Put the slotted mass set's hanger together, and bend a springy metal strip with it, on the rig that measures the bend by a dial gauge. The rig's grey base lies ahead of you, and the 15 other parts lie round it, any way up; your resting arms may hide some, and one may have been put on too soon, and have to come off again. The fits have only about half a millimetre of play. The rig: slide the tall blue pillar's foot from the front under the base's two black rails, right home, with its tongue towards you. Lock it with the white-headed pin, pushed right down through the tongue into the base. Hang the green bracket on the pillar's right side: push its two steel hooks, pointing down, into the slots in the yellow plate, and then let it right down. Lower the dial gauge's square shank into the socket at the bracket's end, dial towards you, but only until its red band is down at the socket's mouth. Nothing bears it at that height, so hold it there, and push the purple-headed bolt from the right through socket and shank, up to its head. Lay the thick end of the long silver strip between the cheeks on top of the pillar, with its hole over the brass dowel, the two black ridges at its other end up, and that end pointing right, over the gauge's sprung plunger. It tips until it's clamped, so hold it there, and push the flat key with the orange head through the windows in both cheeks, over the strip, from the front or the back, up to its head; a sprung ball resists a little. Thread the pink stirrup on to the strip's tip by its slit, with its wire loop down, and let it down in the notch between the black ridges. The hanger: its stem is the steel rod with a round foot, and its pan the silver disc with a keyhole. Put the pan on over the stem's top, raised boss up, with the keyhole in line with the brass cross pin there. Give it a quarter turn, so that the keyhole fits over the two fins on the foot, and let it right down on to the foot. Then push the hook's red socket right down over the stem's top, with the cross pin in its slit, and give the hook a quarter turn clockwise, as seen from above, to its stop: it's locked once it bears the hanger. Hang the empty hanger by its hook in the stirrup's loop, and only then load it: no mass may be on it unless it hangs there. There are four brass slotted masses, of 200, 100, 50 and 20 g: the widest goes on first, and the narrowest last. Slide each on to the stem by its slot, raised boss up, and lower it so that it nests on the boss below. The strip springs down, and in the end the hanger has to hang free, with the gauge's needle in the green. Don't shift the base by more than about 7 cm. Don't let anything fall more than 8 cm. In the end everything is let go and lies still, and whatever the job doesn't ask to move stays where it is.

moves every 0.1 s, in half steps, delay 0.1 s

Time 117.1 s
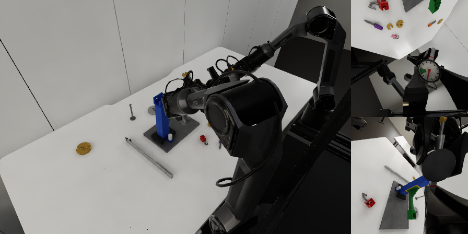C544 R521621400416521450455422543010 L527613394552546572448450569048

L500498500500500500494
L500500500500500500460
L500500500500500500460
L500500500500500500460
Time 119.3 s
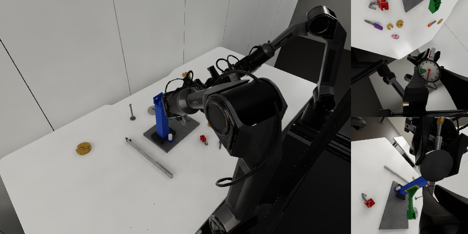C544 R522620401415520451456422544018 L527613394552546572448450569048

R528500509
R525502506
R518502502
R516504502
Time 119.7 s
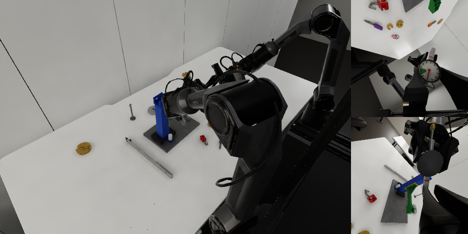C544 R525619403415519451457421544018 L527613394552546572448450569048

R516504502
R520504503
R520504503
R514504500
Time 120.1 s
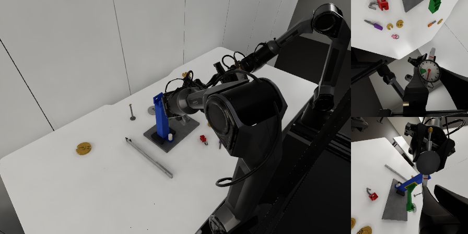C544 R527618404415519451457421544018 L527613394552546572448450569048

R509504497
R507506496
R507506496
R506506494
R506506494
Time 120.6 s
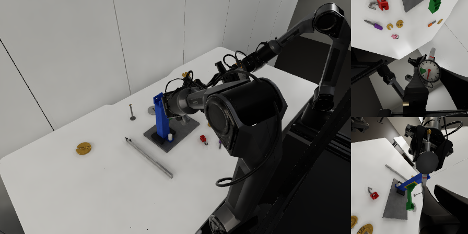C544 R528618405415519451456421544018 L527613394552546572448450569048

R504506496
R503504497
hold
hold
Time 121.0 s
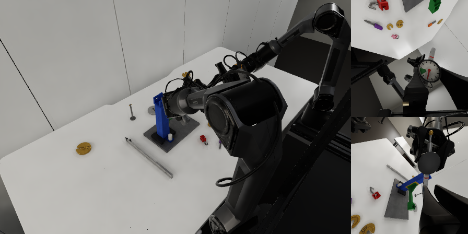C544 R528619404416520450456422544018 L527613394552546572448450569048

hold
R499476499 L490496484500504514490
R499452496501498499500 L479494470497510528490
R490436510496508496505 L474490458496514540490
R477430528493518493505 L468482456498514544490
R467456543485530490510 L470482454499514545490
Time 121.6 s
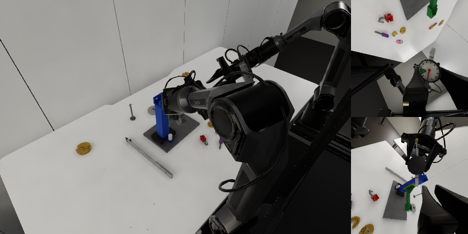C544 R528610405415520452455424547023 L525613388549557566463444575048

R461482554480536488508 L470482454499514545490
R461502560478540485500 L468484456499514545490
R461506563476540487500 L468484456499514545490
R463512563475540485500 L467484454499514545490
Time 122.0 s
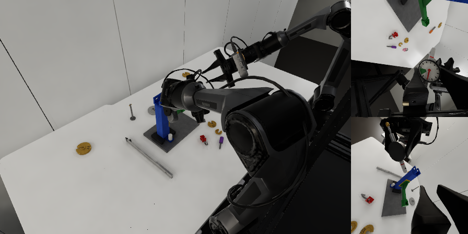C544 R524609413408522467461433563030 L521612381539569561485439578048

R466518563475540485500 L467482454499514545490
R471524562473540484500 L465482456499514545490
R475526560472540485500 L467482454498514544490
R478528558471540484500 L468482453498516544490
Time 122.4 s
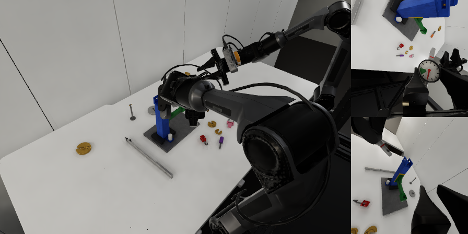C544 R520612422405527483471447579030 L516610373526578557507440579048

R482528556471540484500 L470482454498516547490
R485532553471538484500 L470482454498516547490
R489534552471538484500 L470482454498516547490
R492536549471536484500 L470484454498518547490
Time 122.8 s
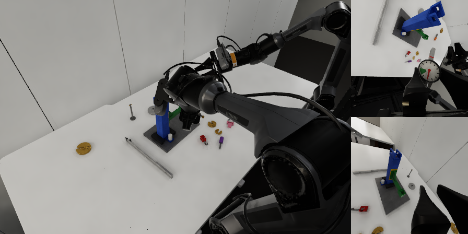C544 R519617430406534498485463592030 L512608366512584553528446579048

R495538547469536485500 L471486453498518547490
R496538542469536485500 L473488451498518547490
R499540540469536485500 L471488453498516547490
R502542534469536485500 L471486456498516547490
